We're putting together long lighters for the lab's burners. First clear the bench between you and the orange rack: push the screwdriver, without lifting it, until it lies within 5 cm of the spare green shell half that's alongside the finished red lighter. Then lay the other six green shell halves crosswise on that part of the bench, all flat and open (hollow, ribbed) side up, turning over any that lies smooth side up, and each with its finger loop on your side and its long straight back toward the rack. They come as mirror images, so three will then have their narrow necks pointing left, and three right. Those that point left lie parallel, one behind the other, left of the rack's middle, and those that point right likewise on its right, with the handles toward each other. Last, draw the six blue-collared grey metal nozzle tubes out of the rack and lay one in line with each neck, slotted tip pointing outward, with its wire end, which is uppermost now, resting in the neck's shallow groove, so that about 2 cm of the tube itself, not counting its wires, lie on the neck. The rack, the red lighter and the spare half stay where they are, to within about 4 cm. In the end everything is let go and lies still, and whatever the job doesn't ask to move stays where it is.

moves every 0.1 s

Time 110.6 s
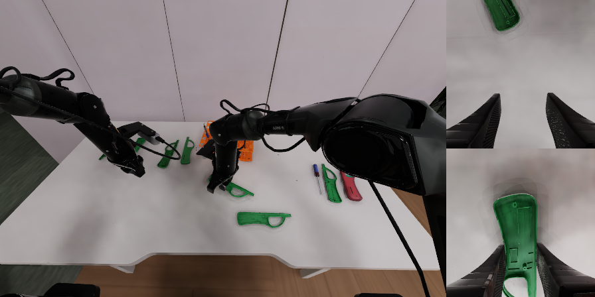C545 R501613323501600498552501586031 L433597324507599510580500440044

R498473502
R497482502
R498489501
R498491501
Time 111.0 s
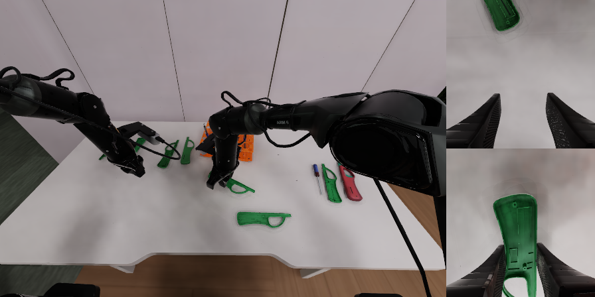C545 R501610324501600498552501585031 L433597324507599510580500440044

R498491501
R498492501
R498495501
R499498500
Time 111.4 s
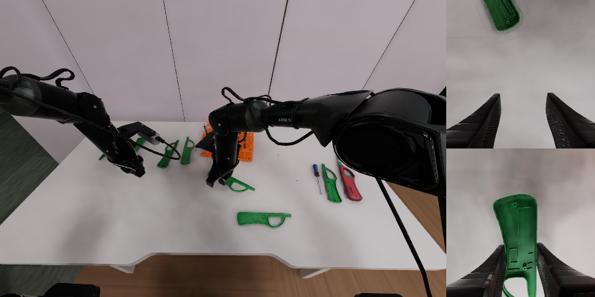C545 R500608324500600499552501586031 L433597324507599510580500440044

hold
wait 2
R511500494500493500490
R522501488500486500490
R539503481500476500490
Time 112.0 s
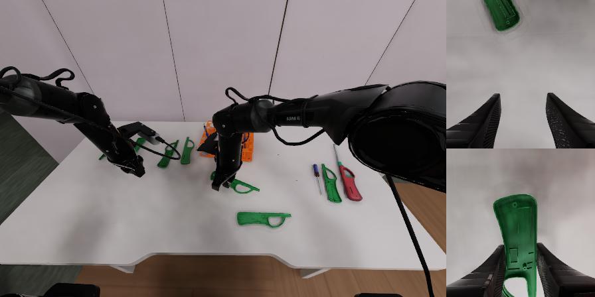C545 R504607320501600498542501591031 L433597324507599510580500440044

R550504478500470500490
R553507479501469500490
R549510480501470500490
R532519488501480501490
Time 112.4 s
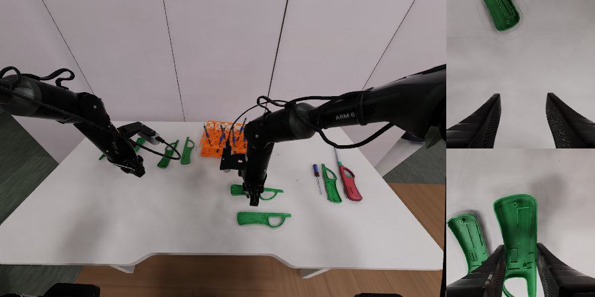C545 R519608313501600497513502599031 L433597324507599510580500440044

R518527495501489501490
R508527500501496501490
R504525501
R504519500
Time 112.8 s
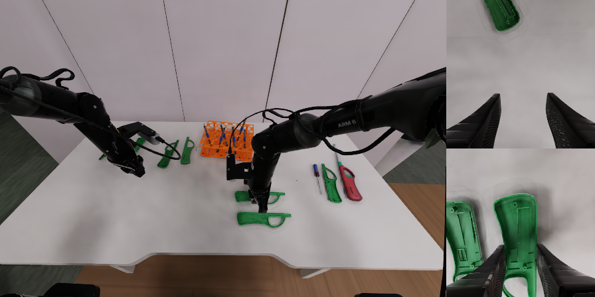C545 R523614311500600499502501600031 L433597324507599510580500440044

R504513499
R505509499
R505509499
R505509499
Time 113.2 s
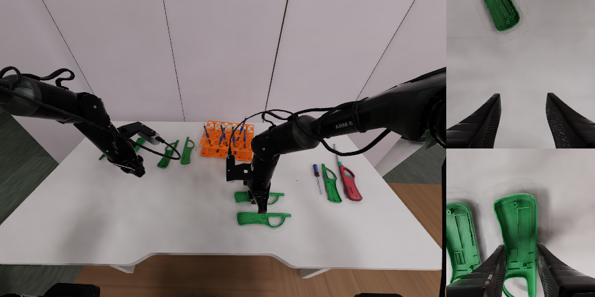C545 R522615312500600499502501600031 L433597324507599510580500440044

R505508498
R504506499
R503504499
R501502500500500499515
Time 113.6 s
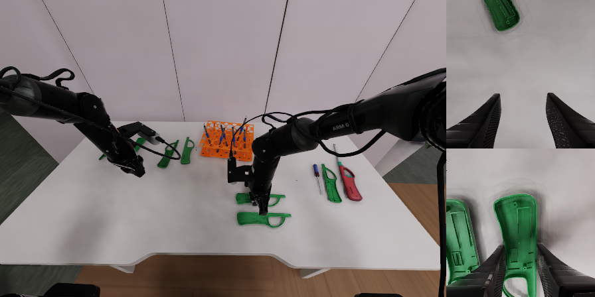C545 R524617311500600498503502600033 L433597324507599510580500440044

R500501500500500500515
R500500500500500500510
hold
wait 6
R500490500 L493503513500496500500
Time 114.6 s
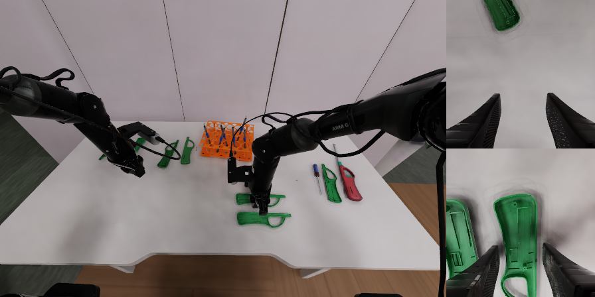C545 R524617311500600498503502600045 L433597325507599510580500441044

R500480500 L485505526500492500500
R500471501 L474509548500486500500
R499466502 L466512563501481500500
R498474502 L462514570501479500500
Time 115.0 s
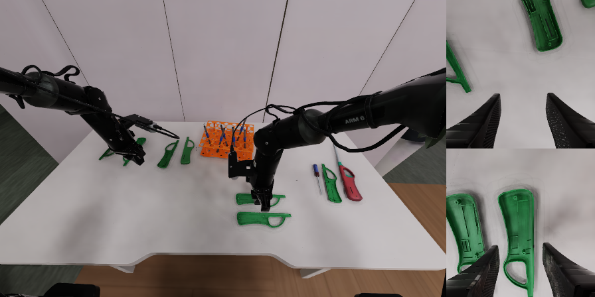C545 R524611311501600498503502600045 L427600337506599511587500451044

R498484501 L460514571501478500500
R498492501 L461514567500480501500
R498494501 L463513562500481501500
R497494501 L471510547500485501505
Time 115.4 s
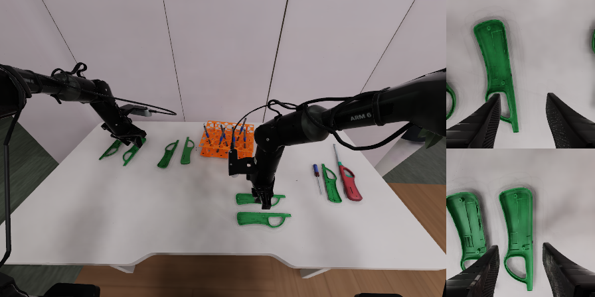C545 R524609311501600498503502600045 L415605361503599513596500473044

R497494501 L478508535499488500505
R498495501 L488505519499493500500
R499496501 L494503508499497501500
R499498500 L497502503
